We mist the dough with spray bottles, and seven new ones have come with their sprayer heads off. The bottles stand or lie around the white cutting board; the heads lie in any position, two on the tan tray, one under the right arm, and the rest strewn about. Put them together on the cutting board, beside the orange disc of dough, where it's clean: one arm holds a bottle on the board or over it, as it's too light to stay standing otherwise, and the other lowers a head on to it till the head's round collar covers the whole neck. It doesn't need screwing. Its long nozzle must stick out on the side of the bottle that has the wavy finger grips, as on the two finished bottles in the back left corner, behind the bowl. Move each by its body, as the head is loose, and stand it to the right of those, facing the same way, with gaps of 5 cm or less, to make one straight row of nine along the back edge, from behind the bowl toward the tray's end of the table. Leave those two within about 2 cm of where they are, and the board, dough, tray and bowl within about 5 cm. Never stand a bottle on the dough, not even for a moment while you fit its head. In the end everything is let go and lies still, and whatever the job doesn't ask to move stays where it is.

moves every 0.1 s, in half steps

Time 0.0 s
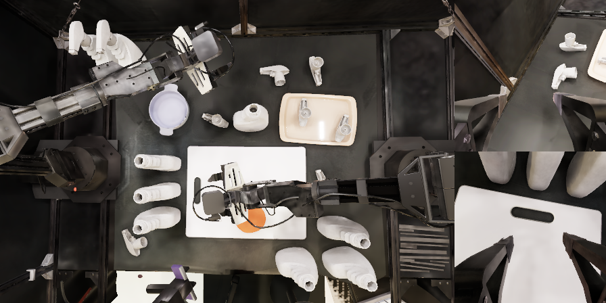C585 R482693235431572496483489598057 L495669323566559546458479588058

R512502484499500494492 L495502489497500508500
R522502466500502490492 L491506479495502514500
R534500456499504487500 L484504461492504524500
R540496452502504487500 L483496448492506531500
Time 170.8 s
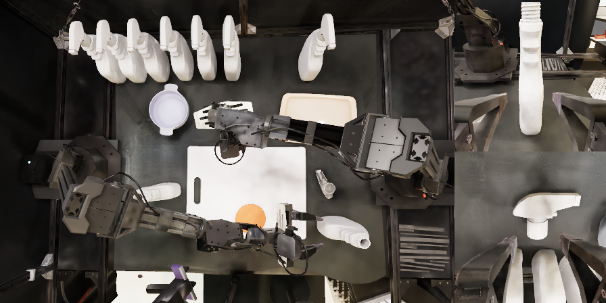C585 R490699293492596527402496483050 L556683208597523499501500600056

R497490500 L500492503
R500492500 L500494500
R500494500 L500494500
R500496500
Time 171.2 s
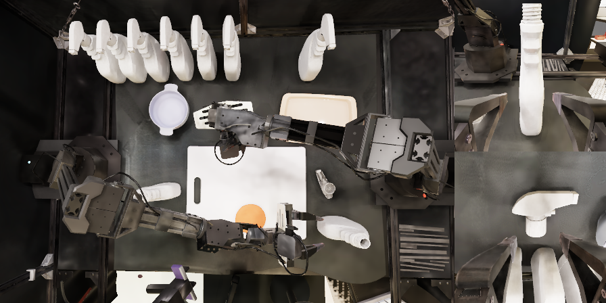C585 R490698293491596527402496483050 L556683208597522499501500600056

hold
hold
L500494500
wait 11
R495512511501500498500 L522506496
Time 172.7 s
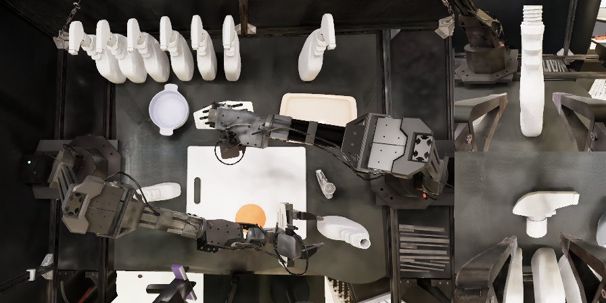C585 R490698293491596527402496483050 L557681209598522499501500600056

R490524520502500497500 L544510497
R492526519 L539520501
R494532518 L535532503
R496534519 L534534500502498501500
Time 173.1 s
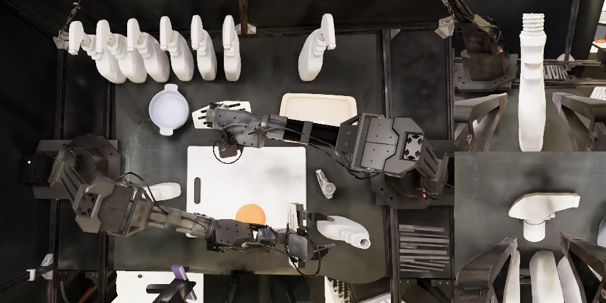C585 R489701294492596528402497482050 L563680209598521500500501600056

R498534520 L536530499
R500532520 L528530498
R499522514 L518528498
R502520514 L516528502
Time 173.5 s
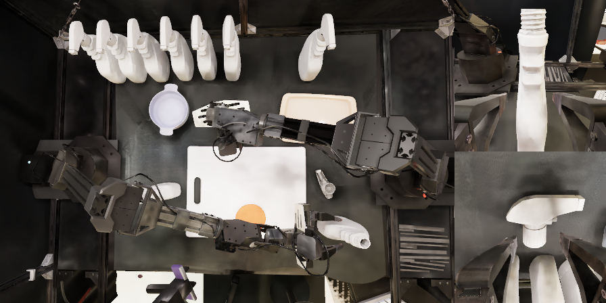C585 R488704295492596528402496482050 L568682208598520500500501600056

R502522514 L517526500
R501524516 L518526498
R502524514 L518526498
R502526514 L516528499
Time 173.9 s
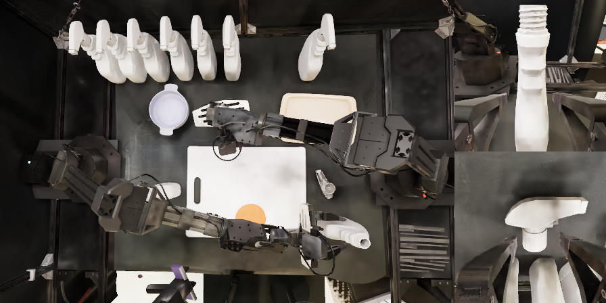C585 R488706296491596528402496482050 L571682208598520500500500600056

R502520511 L513526499
R503518512 L507524500
R503514512 L503524500
R505514511 L500522500
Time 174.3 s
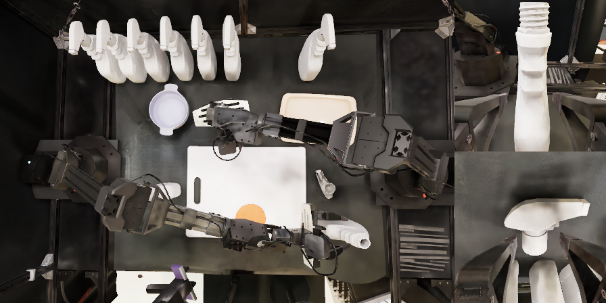C585 R488707296492596528402496482050 L572683208598520500500501600056

R505512511 L500522500
R505512511 L500524500
R501508508 L500518500
R498502506 L502508501
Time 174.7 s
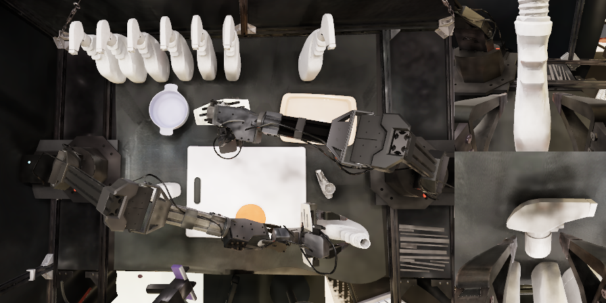C585 R488709297493596528402497483050 L572685208598521500500500600056

R497500500502500501492 L501504498502500501460
R500500500502500501492 L500502500500500500460
R501500498500500500495 L500500500500500500460
L500500497500500500463
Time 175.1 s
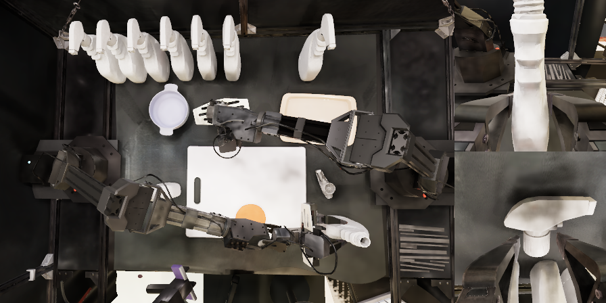C585 R488709298492595529402497482042 L572685208598521500500499600037

L500500500500500500463
L500500497500500500463
R501500498500500500460
R501500498500500500460
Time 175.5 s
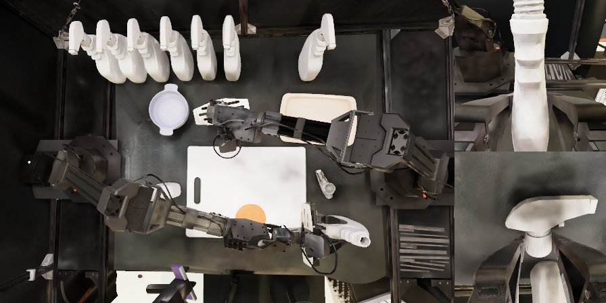C585 R488709298492596529402497482030 L572685208598521501500500600037

R501500498500500500470
R501500498500500500470
R501500498500500500470
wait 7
R502480501 L500480500
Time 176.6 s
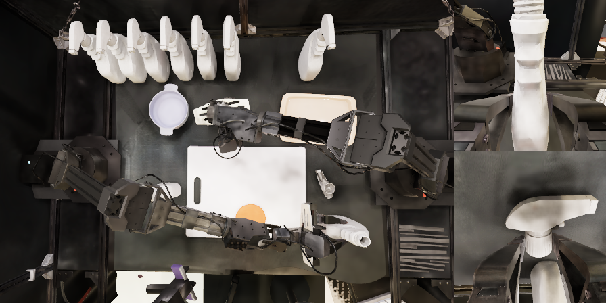C585 R488709298492596528402497483030 L572685209598521501499499600037

R502458501498500499490 L500462500
R510444500486498495490 L491436491496504495490
R516434502476494495490 L485408484497506488490
R526424502468498499490 L470414490502504480490
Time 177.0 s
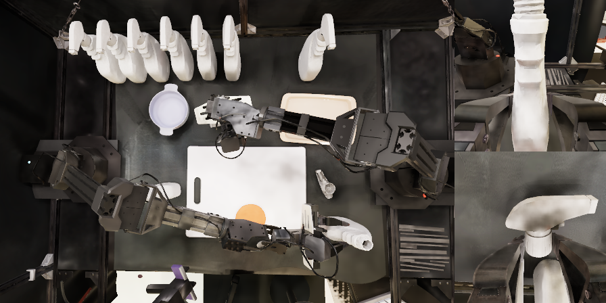C585 R492703296497598519402501480030 L571679208598518500501499600037

R533416502466502503490 L457438498509502477490
R526422499472502504490 L456458500511502481490
R524426488473502507490 L448472507513502482490
R525422479470504508490 L441484517513502482490
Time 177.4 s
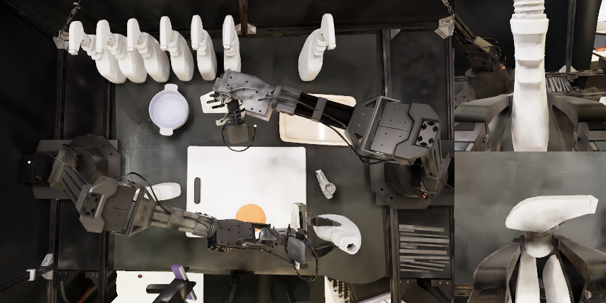C585 R498691294497600500402497481030 L563675210600508500501492600037

R528424478470504508490 L440492521513502482490
R534428473470504508490 L440494525509504487490
R536430467468504507490 L439492530507504490490
R533432465468504507490 L443494535505502494490
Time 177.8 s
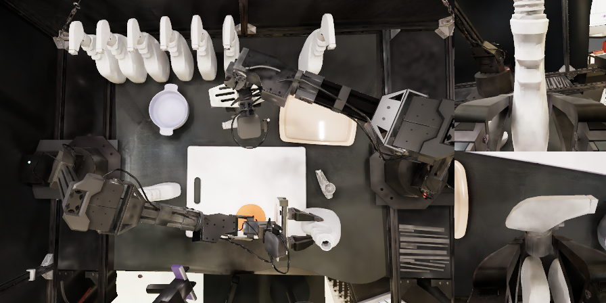C585 R503681290494599484402492485030 L554677212600502498503486599037

R534436460468504507490 L448496544
R536438454466504505490 L450498548
R534440453468504507490 L453498545497500500490
R532442452466502505490 L456498547496500505490
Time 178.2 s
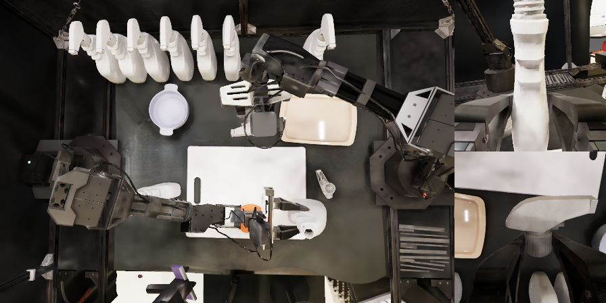C585 R510669281491593463401486490030 L545678219600501497503485599037

R533444447465502504490 L456500547495500506490
R532450452468502504490 L461498543495498506490
R532454446466502503490 L465500541494498508490
R531452443464502501490 L466500540493496510490
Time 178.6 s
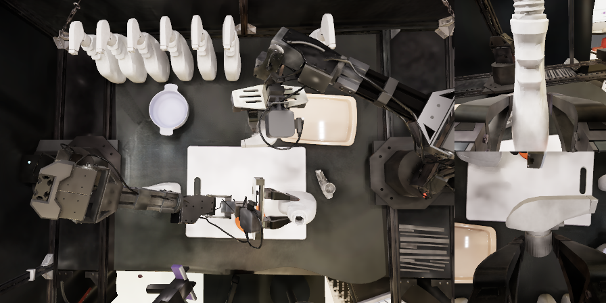C585 R515661272489585448402483493030 L540678224600505497504487599037

R528460451467502501490 L471500536491496509490
R528460448464502499490 L471502536490496510490
R528460441460502498490 L470504538491496513490
R521470454468502497490 L475502534493496510490
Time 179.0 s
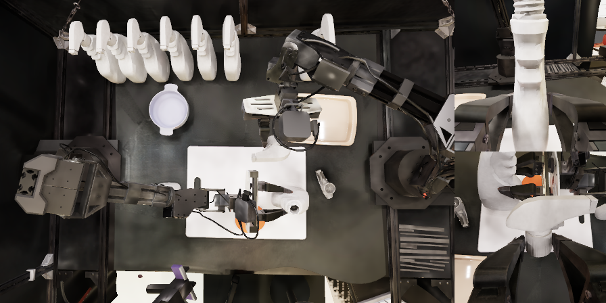C585 R521654262490573432401483497030 L536678229599511498503491600037

R522468449465500497490 L477502532492496511490
R525466442459500495490 L472502532489496512490
R517474460468500497490 L478504526491498509490
R514478461466500495490 L481504526493496510490
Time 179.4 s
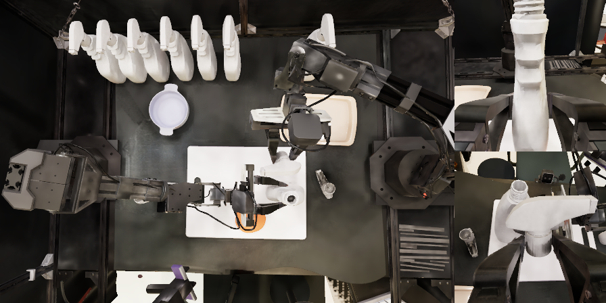C585 R526649252492557418401486499030 L533678233599516499502496600037

R517476453460500493490 L478508526492496511490
R517474446453498490490 L479516522493496510490
R515474445451498489490 L486524519494496505490
R513480448452498488490 L489530515
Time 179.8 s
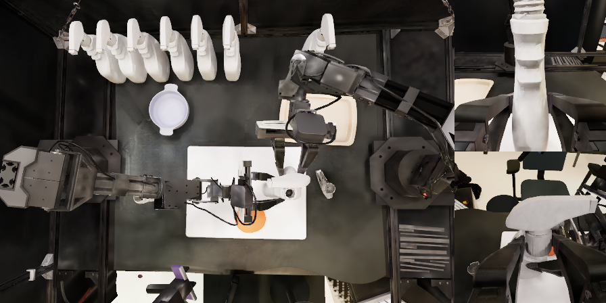C585 R529645245495537407400490502030 L532679235598520499501499600037

R508488451455496487490 L490534510
R503492465467496491490 L490536510
R497500473468498489490 L490530510
R495504476468500489490 L491524509
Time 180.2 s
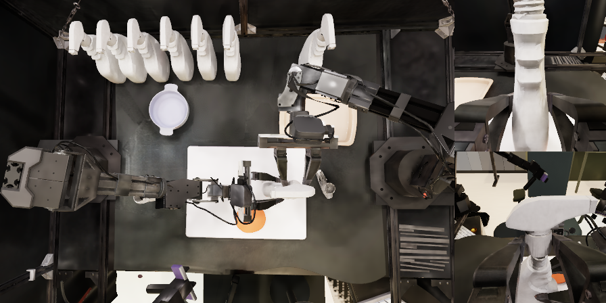C585 R531643238498515401400497502030 L532681235598519499501499600037

R495506476471498489490 L493522510
R495506484479498492490 L493520510
R493510490485500494490 L493520510
R492516494489500495490 L494516508
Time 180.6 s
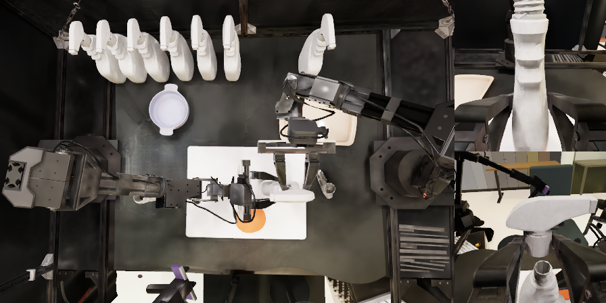C585 R531643235499505400400501501030 L531682236598520500501500600037

R492520494489500495490 L495510504
R493520493488500496490 L496506502
R495516494490500497490
R495510496494500498490
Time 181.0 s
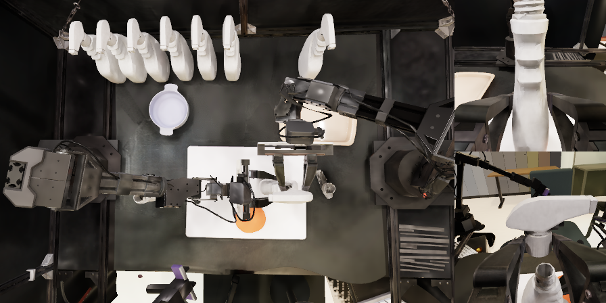C585 R531645234499501400400503501030 L531683236598521500500500600037

R494508498
R494506498
R493506500
R494506498
R496504499
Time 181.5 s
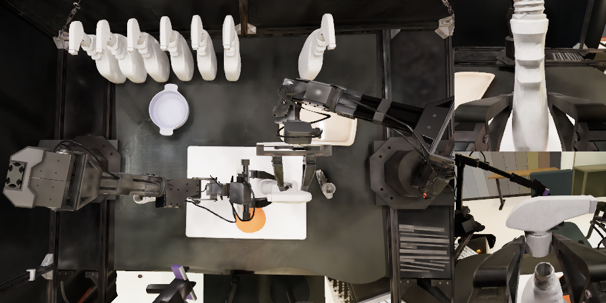C585 R530646234499500400400504501030 L531683236598521500500500600037

R497502500
hold
hold
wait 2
R498504503
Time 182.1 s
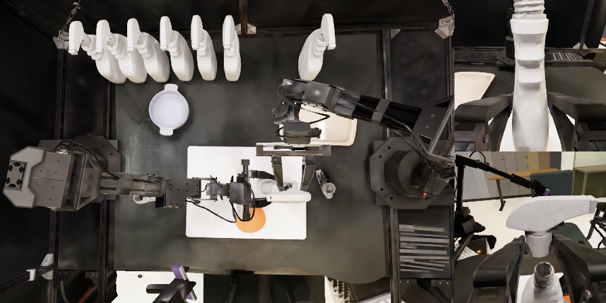C585 R530646234499499400400504501030 L531683236598521500500500600037

R495510506499500502490
R497510508
R496512509
R497512510499500502490
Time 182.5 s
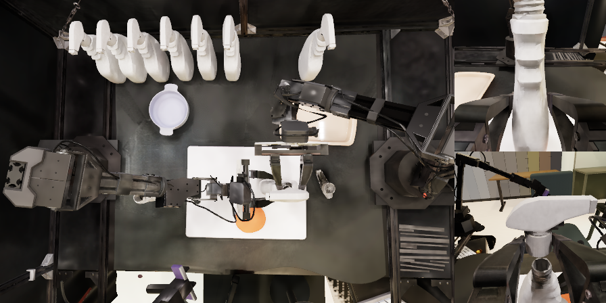C585 R529648234500498400400503500030 L531683236598521500500500600037

R496512512
R496514512
R497516510
R497514510500500500490
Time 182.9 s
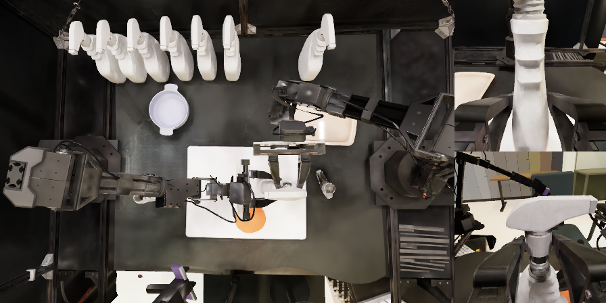C585 R529651235500498400400503500030 L531683236598521500500500600037

R499514509
R500516510
R500514507
R500516507
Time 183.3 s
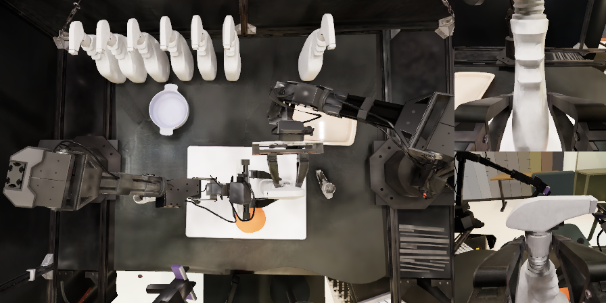C585 R529653235501497400400502499030 L531683236598521500500500600037

R500518507
R500518507
R501518506
R503518507
